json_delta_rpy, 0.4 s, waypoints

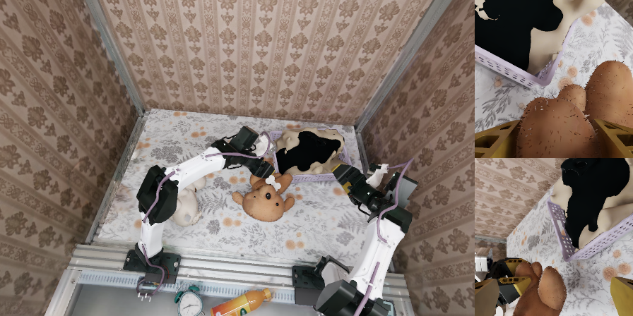R 279 -322 274, 76 43 -48, -14 -62 -77, 82. L 351 -91 175, 13 -72 -68, -78 -50 38, 49. Camera -115 -4 962, 54 3 -84, 9 -100 1

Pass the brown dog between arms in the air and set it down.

{"right": {"position": {"x": -13.9, "y": 64.2, "z": -12.5}, "rotation": {"roll": 3.3, "pitch": 2.5, "yaw": 11.2}}, "left": {"position": {"x": -10.7, "y": 16.7, "z": 25.7}, "rotation": {"roll": -11.4, "pitch": 15.3, "yaw": -6.5}, "grip": 0.40}}
